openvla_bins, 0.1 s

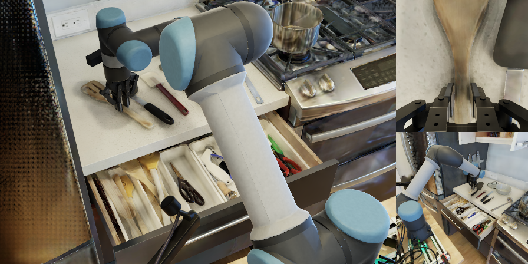R -224 -83 1481, 0 73 68, 68 -50 53, 18. Camera 982, 0 -73 -69

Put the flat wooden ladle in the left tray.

128 125 119 128 128 128 0
